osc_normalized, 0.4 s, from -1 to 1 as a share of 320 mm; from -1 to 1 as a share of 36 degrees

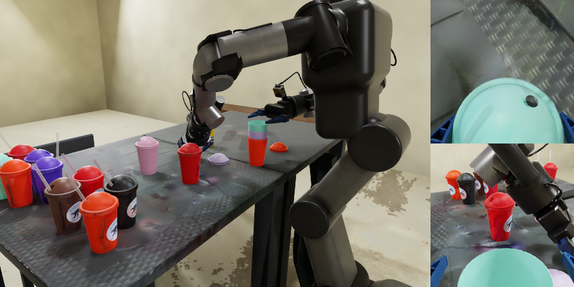R 281 4 186, 33 93 -14, 94 -33 0, 100. L 517 131 35, 58 -34 -74, -50 -87 0, 85. Camera -309 1040 459, 58 -75 -30, -79 -62 1

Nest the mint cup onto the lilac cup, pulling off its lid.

[0.000, 0.000, 0.000, 0.000, 0.000, 0.000, -0.99, 0.001, -0.001, -0.060, 0.005, 0.002, -0.001, 0.02]
